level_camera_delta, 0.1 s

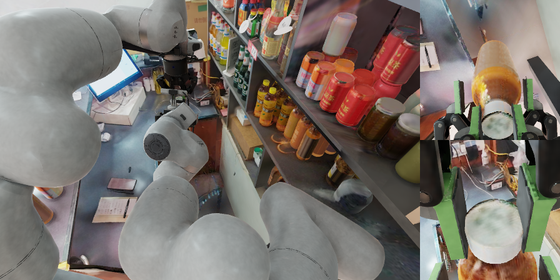R -112 575 663, 5 45 89, 100 2 -6, 82. L -108 503 658, -1 100 0, 100 1 -6, 30. Camera 1144, 0 74 67, 100 0 0

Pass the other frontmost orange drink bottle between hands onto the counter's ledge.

R504507499499500498506 L500491500500500499480
